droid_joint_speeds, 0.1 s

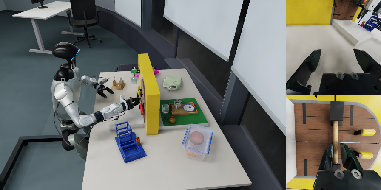R joints -41 -36 31 6 -46 2 4, 426 -64 150, 87 49 -1, 1 1 100, 16. L joints 24 27 18 -32 -32 26 -39, 218 164 43, 76 -55 -34, -50 -83 23, 83. Camera 367 -1108 909, 6 82 -57, 100 -8 0

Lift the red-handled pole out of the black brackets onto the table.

[-0.01, -0.01, 0.00, 0.00, 0.02, -0.03, 0.01, 1.00, 0.00, 0.00, 0.00, 0.00, 0.00, 0.00, 0.00, 0.00]
